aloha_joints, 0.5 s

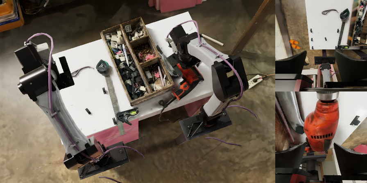R joints 5 95 60 -54 9 -7, 250 -260 60, 4 -16 -99, 20 -97 16, 87. L joints 11 86 110 -88 5 10, 271 296 314, 45 0 -90, 0 -100 0, 87. Camera -100 120 1151, 29 -10 -95, -33 -94 0
[0.194, 1.497, 1.918, -1.538, 0.083, 0.172, 1.00, 0.087, 1.653, 1.045, -0.938, 0.163, -0.122, 1.00]

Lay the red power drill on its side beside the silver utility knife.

[0.194, 1.497, 1.918, -1.538, 0.083, 0.172, 1.00, 0.057, 1.717, 0.966, -0.811, 0.163, -0.152, 1.00]
